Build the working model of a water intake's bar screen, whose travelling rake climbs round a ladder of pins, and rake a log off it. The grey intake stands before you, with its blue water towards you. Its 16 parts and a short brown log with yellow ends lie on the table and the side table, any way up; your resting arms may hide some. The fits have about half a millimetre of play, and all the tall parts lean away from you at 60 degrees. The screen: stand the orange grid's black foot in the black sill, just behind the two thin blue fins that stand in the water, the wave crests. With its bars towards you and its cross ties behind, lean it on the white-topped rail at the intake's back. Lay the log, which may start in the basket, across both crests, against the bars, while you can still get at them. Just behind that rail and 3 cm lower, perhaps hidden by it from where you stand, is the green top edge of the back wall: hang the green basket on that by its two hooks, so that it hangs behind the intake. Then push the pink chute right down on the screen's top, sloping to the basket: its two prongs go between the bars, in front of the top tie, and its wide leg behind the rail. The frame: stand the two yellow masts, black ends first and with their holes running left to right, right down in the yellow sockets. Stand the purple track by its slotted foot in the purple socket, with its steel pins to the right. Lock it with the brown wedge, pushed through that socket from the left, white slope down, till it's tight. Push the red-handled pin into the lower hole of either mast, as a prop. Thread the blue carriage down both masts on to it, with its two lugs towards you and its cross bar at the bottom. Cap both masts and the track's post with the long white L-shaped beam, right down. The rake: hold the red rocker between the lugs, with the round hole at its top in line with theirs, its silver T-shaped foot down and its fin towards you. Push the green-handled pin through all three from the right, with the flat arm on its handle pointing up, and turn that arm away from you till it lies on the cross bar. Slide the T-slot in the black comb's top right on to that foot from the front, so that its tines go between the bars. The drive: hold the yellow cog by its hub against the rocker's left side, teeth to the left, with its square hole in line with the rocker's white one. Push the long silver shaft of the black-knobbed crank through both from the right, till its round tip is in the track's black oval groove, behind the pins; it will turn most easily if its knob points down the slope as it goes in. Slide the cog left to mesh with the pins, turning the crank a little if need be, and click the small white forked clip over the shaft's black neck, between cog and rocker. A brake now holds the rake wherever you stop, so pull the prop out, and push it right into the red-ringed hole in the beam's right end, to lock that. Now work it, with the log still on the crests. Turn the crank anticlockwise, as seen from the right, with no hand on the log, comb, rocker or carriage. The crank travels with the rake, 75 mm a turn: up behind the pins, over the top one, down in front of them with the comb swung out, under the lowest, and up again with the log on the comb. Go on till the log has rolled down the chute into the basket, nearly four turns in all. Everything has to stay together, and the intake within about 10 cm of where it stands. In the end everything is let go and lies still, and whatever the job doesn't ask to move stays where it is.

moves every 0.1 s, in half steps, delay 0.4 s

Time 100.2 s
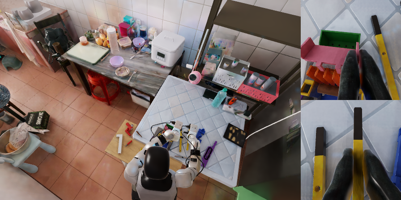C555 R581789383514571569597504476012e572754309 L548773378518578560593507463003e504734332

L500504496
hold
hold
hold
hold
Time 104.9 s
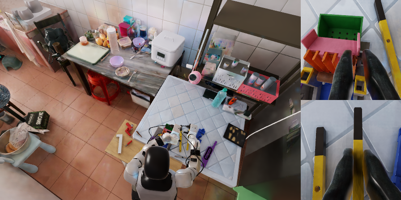C555 R581789383514571569597504476012e572754309 L545776373516580558592508463014e500742332

R492486499495488494490 L471480511508538501513
R486474499493476489490 L471482509508544501500
R476464500490464483490 L470484505506548501500e451500517
R470464499488460481490 L468484505506550503500e450492519
R468462499486458481490 L461488508505548508500
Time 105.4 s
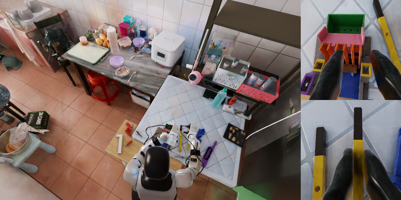C555 R581789383514571569597503477012e572754310 L541770370520579557589510456036e496744333

R470464497486458481490 L451490511503544514500
R471466495486460479490 L452494504501544516500
R471468495486460479490 L448496505500542520500
R476466496486460477490 L446498507500542522500e431428517
R480466496486462477490 L446500507500542522500e435418510
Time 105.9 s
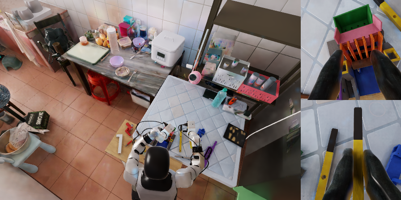C555 R577779384506574567599489503012e577746313 L531770372535580549568514428037e483743337

R480470496486462477490 L448506505498542520500
R478474496486462479490 L452510501496544520500
R476480498488462479490 L450506507498544520500
R472484501490460479490 L449504509500544522500
R472486501492460477490 L447502511500544522500
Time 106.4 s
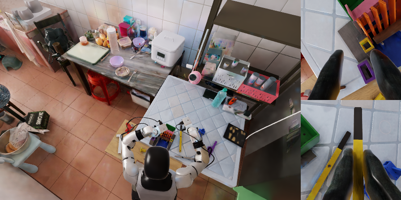C555 R570769384497579561590475536012e580734317 L516770373533588535539521410037e469731340

R472486503494462476490 L445500511500544522500
R470486503494462476490 L443500513500544522500
R470486505494462478490 L441500516500544522500
R471484507494460478490 L443498517502544522500
R469484509494462478490 L443498517502544522500
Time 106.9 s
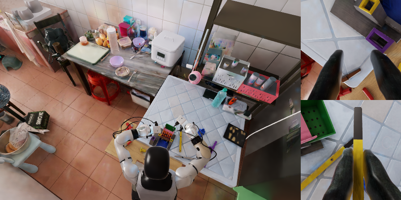C555 R563764384492584553569466564012e579725321 L503773373526595520506519402037e460720338

R471484509494462478490 L452500521500544520500
R471484509494462478490 L456502524500544520500
R473482509494462478490 L463504530498544520500
R471480511496462478490 L466508527496544520500
R471480511496464478490 L466510527496544520500
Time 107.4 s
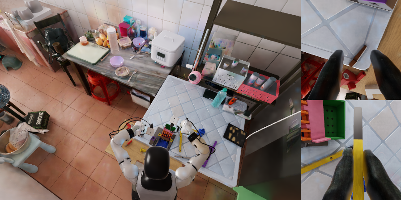C555 R554761384490589545539462584012e575718325 L490776375514599510473513405037e457718336

R471478511496464478490 L464508527498544520500
R471478511496462478490 L464508527498544520500
R473478513496462478490 L462508528496542520500
R471478513496462478490 L472502521499528514500
R471476513496464478490 L479492516501512506500
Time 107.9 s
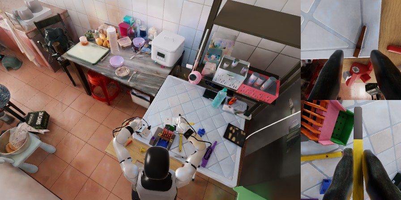C555 R546758385491593537504464593012e569714329 L483781379501600502442502418037e460720338

R473476513496464480490 L489488509
R473476513494464480490 L493488509
R473476513494464480490 L497488506
R475476510496464478490 L497488506
R484488505496464480490 L499490506
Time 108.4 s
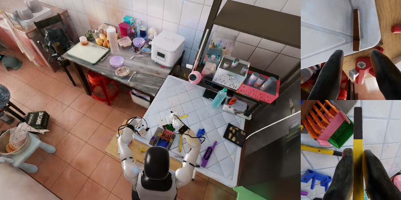C555 R538755386495595530471470591012e562711332 L479784381492600499426494433037e465724340

R488500501494462480490 L501492506
R493514495492462483490 L500494504
R497522492494462482490 L498496504
R499526490495466484490
R497526488495470486490
